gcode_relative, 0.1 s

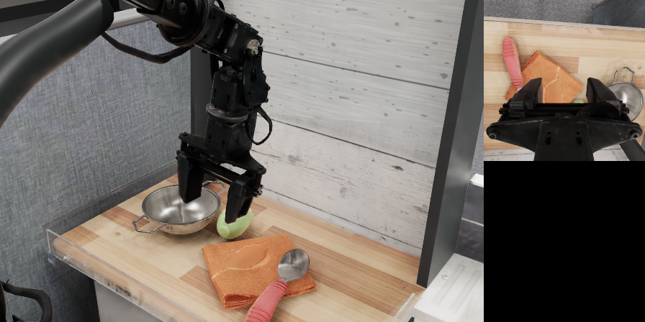R 259 34 109, -11 11 -99, -6 99 12, 51. Camera -112 -297 403, 70 55 -45, 62 -78 0

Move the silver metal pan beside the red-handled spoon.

G91 G1 X0.9 Y21.8 Z-7.8 A-1.5 B-1.1 C-1.2 S50.4
